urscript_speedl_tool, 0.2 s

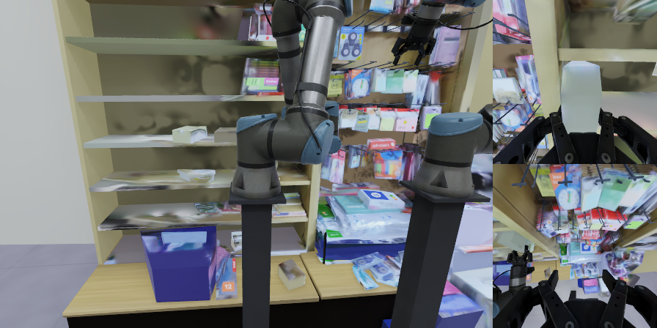R 663 -138 1100, -2 88 48, 100 0 2, 88. L 312 116 1241, -6 -16 99, -100 2 -6, 63. Camera 887, 0 25 97, 100 0 0

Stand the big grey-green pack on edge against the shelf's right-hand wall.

speedl(in_tool([0.000, 0.000, 0.000, 0.00, 0.00, 0.00]), a=5) # right
rq_move(0) # right
speedl(in_tool([0.003, -0.006, 0.020, -0.01, 0.01, 0.05]), a=5) # left
rq_move(186) # left
